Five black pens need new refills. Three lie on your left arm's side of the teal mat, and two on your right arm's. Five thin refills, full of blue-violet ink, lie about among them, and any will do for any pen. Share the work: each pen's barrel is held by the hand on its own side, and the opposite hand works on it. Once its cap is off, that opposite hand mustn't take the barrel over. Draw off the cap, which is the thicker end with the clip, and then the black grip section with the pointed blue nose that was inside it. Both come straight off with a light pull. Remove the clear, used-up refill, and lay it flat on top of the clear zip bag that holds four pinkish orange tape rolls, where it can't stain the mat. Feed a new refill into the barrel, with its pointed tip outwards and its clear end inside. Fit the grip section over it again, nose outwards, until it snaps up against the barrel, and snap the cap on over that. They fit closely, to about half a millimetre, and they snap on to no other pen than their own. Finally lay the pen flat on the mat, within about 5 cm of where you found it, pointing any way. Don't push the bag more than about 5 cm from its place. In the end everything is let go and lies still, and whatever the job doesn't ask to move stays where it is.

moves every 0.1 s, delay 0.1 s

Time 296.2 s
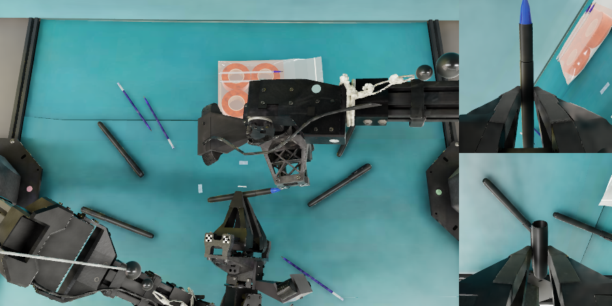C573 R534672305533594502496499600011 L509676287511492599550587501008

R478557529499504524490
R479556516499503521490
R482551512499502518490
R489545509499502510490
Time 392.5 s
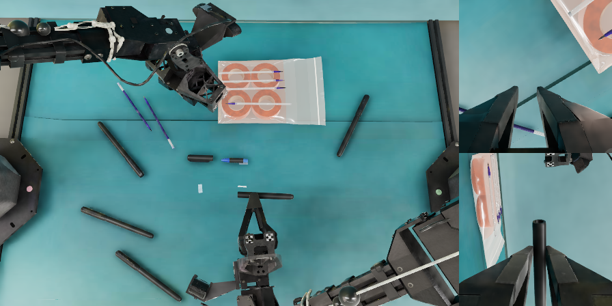C573 R514677287492499600499400499008 L483693338505600503585497448014

L455501501498455502500
L455502501498455502500
L456503501498455502500
L456505501498456502500
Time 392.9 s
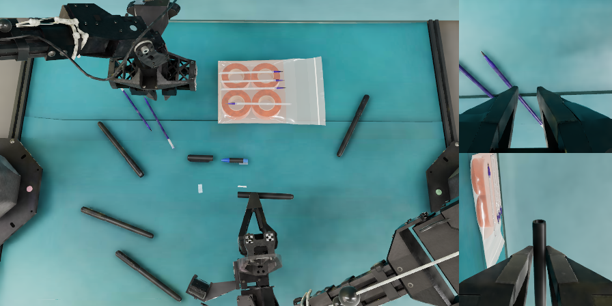C573 R514677287492499600499400499008 L468694339502600503600498505014

L457505500497456502500
L464507499498465502500
L473508499498474502500
L483512497499487502500
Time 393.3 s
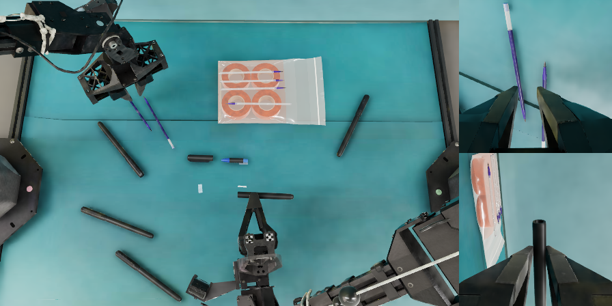C573 R514677287492499600499400499008 L456695340500600502585499553014

L490516497499495502500
L495512497
L495509497499501503500
L495508497498501503500
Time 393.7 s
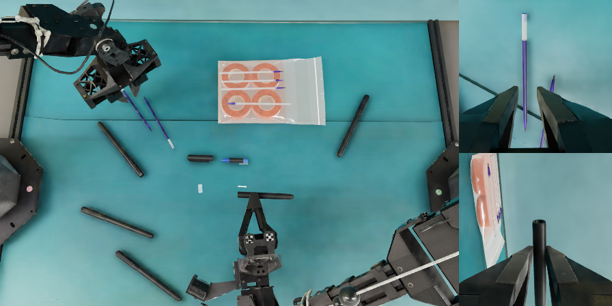C573 R514677287492499600499400499008 L454696340501600502580498560014

L494508496498501503500
L494508496498500503500
L495508496498500503500
L496506497
L498503498
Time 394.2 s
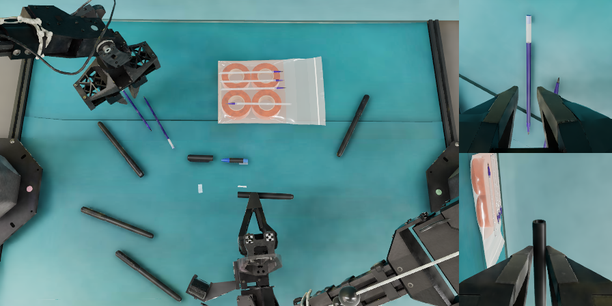C573 R514677287492499600499400499008 L453698340499600501580500560014

L499502499
L499501499
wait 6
L500503503
L499506505500501500500
L500507506
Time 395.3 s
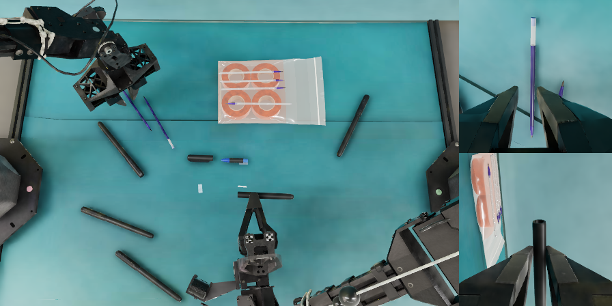C573 R514677287492499600499400499008 L452699339498600500580502560014

L499505506
L499505504
L500506503
L501507503
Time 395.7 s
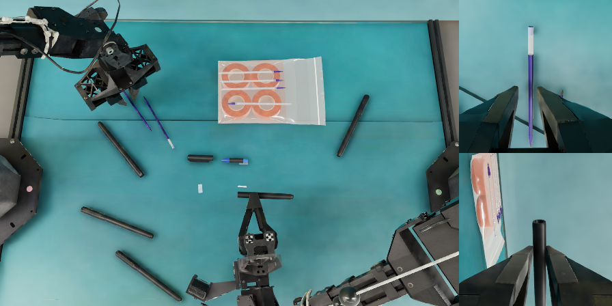C573 R514677287492499600499400499008 L452701340497600500581502559014

L499507502
L499504501
L499502501
hold
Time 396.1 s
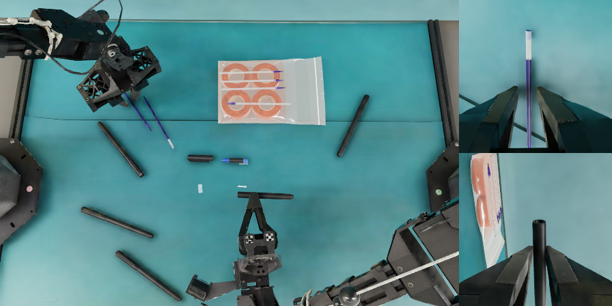C573 R514677287492499600499400499008 L452703341498600500581502559014

L499501501
L499501502
hold
hold
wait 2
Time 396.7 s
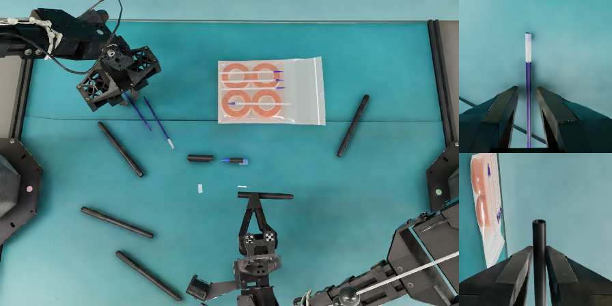C573 R514677287492499600499400499008 L452703341498600500581501559014

hold
L500501500
L500502500
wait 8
L500502500500500500485
L500502500500501500485
L499502499500500500494
L499502498
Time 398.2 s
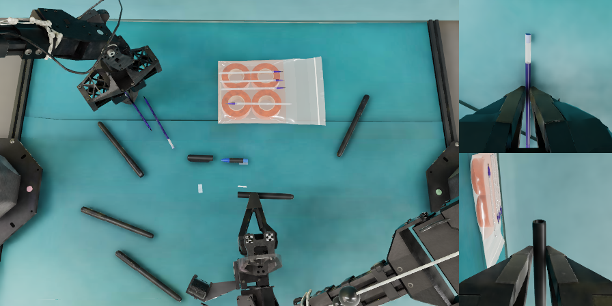C573 R514677287492499600499400499008 L453703341499600501581500559002

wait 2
L499488499
L500476499
L507467491500512500499
L519462486501524498499
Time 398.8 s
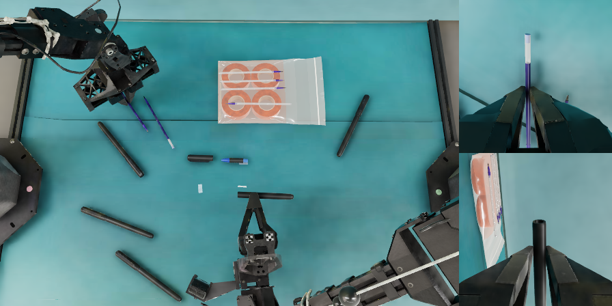C573 R514677287492499600499400499008 L451701340496600499582504557002

L530468477501537497499
L536474470501545497499
L538478467501547497499
L537479466501547497499
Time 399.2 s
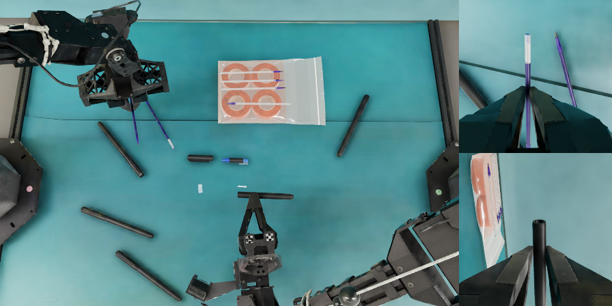C573 R514677287492499600499400499008 L457694332495600499599505516002

L537479466501547496499
L537480466500548497499
L537481465500547497499
L537483465500547497499
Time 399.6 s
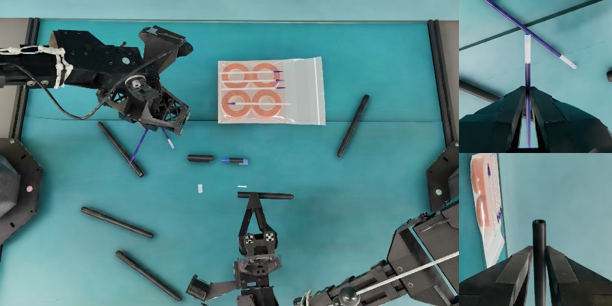C573 R514677287492499600499400499008 L467689321496600500590504458002

L537483464499547497499
L537482463499547498499
L537483463499547498499
L537482462499547497499
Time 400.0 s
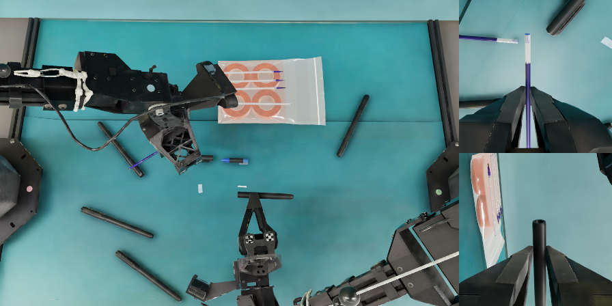C573 R514677287492499600499400499008 L477685310495600500551502414002

L535481461499544497499
L532480460499541497499
L526480459500526497499
L520480459500511497499
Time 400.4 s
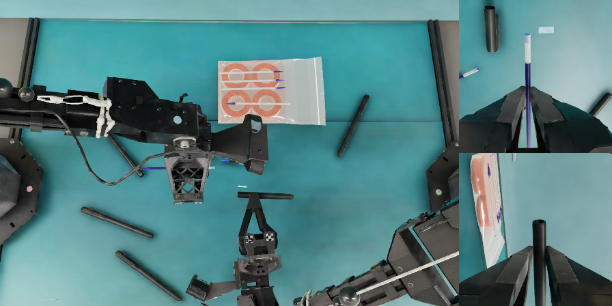C573 R514677287492499600499400499008 L486682298495600500502500400002

L518482470500503497499
L518486480499501497499
L515489490499500496499
L510490494499500496499
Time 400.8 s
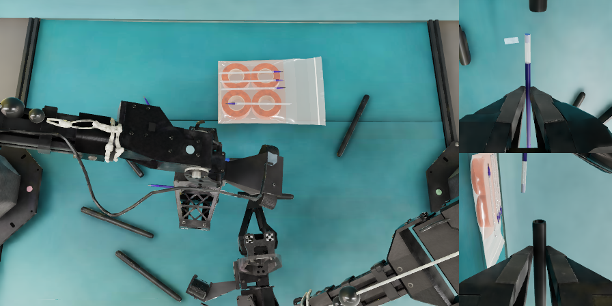C573 R514677287492499600499400499008 L490680290494600501495500400002

L508489495500500496499
L508490495500500497499
L508490495500500496499
L507490495499500497499
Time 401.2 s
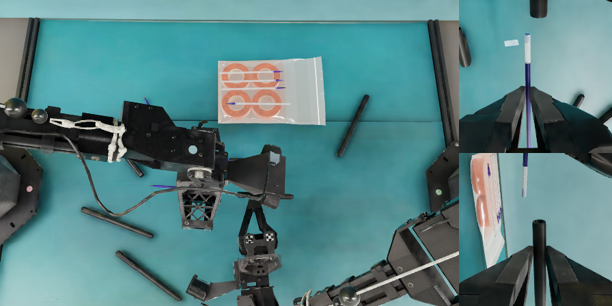C573 R514677287492499600499400499008 L491679290494600501496500400002

L505492496500500497499
L503493497
L502495497
L502495499
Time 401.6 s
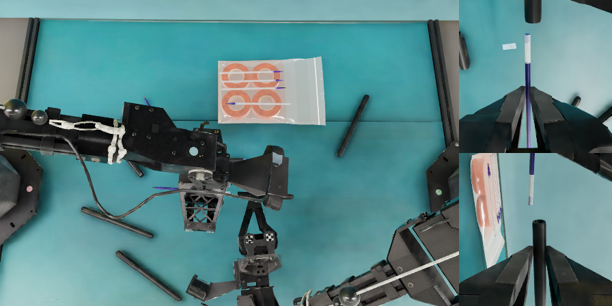C573 R514677287492499600499400499008 L492678289496600500496500400002

L501496500
L501496501
L500498500
hold
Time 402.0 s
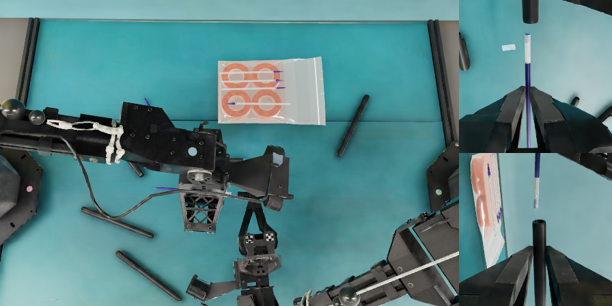C573 R514677287492499600499400499008 L493677288497600500496500400002

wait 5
L501500500
L502500500
L503500498
L503502499
L502503499
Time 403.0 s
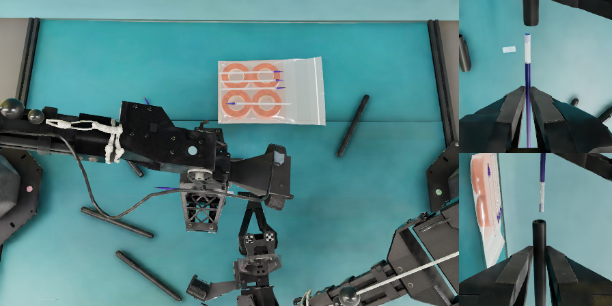C573 R514677287492499600499400499008 L494677288498600500496500400002

L501504498
L499506499
L499506499
L499506499
L499506499
L499506499
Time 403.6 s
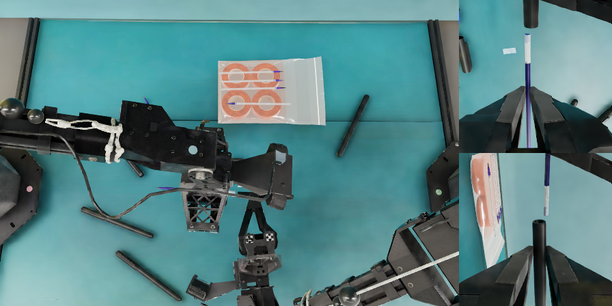C573 R514677287492499600499400499008 L494676288499600500496500400002

L500504499
L500502500
hold
hold
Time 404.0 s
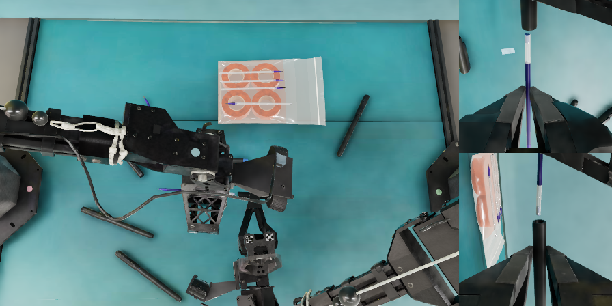C573 R514677287492499600499400499008 L494677288498600500496500400002

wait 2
L501500501499501500499
L502501501500502499499
L502500501
L504500501500501498499
L504500501500500498499
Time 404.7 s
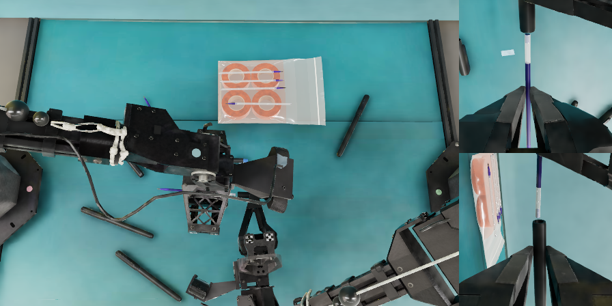C573 R514677287492499600499400499008 L494677288498600500495500400002

L505500500499500497499
L504500500
L504500501500500498499
L503499500
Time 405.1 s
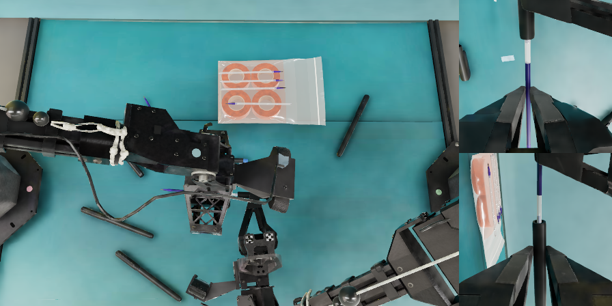C573 R514677287492499600499400499008 L496677288500600500495500400002

L503500501500501498499
L506500501
L508500501
L507500500
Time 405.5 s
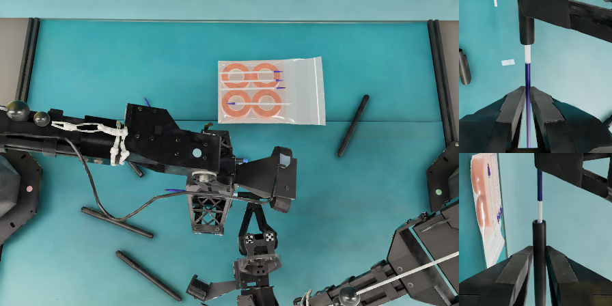C573 R514677287492499600499400499008 L497677288502600500495500400002

L507500500
L508499500500500500499
L508499500
L508499500
